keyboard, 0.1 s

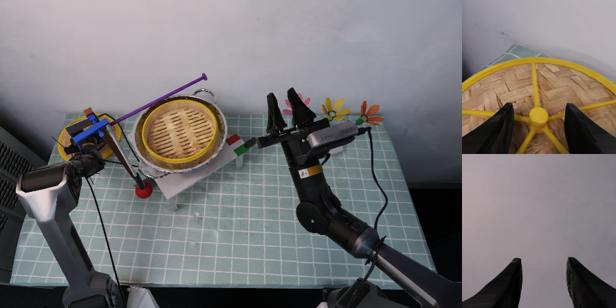R 96 397 350, -29 -42 86, 94 5 34, 33. L -514 797 544, -47 43 78, 86 0 52, 39. Camera 849, 0 87 50, 100 0 0

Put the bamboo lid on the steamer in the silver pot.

R> d4 r2 w1
